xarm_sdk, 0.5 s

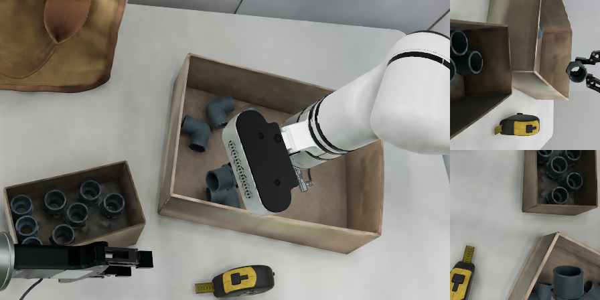R 378 -85 154, 14 11 -98, 95 28 16, 19. L 269 68 165, 0 -93 -38, -1 -38 93, 38. Camera 127 190 855, 35 -32 -88, -13 -95 29
right.set_servo_cartesian([377.6, -84.5, 153.7, 170.6, -3.8, 107.0])
right.set_gripper_position(267)
left.set_servo_cartesian([269.1, 67.8, 165.3, 112.0, -0.3, -0.3])
left.set_gripper_position(528)

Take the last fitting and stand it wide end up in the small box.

right.set_servo_cartesian([274.1, -11.9, 144.4, 179.0, -11.6, 91.3])
right.set_gripper_position(0)
left.set_servo_cartesian([269.2, 67.9, 165.4, 112.0, -0.3, -0.3])
left.set_gripper_position(533)
